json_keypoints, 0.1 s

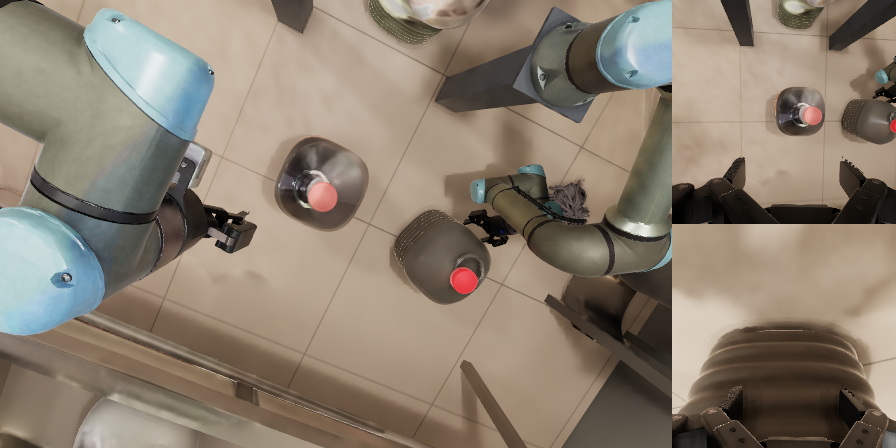R -403 -565 130, -53 22 -82, -38 -92 -1, 87. L -461 170 988, 0 -12 -99, 0 -99 12, 87. Camera -314 85 1531, -18 -14 -97, 43 -90 5
{"right": {"points": [-339.6, -591.8, 228.2, -382.5, -515.4, 130.2, -423.3, -614.8, 129.5]}, "left": {"points": [-460.3, 183.7, 1107.3, -460.6, 116.5, 994.4, -460.7, 222.8, 981.9]}}

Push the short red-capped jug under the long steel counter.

{"right": {"points": [-346.5, -588.3, 235.0, -390.0, -512.6, 136.7, -431.0, -612.1, 137.1]}, "left": {"points": [-460.3, 183.8, 1107.1, -460.5, 116.7, 994.2, -460.5, 223.0, 981.7]}}
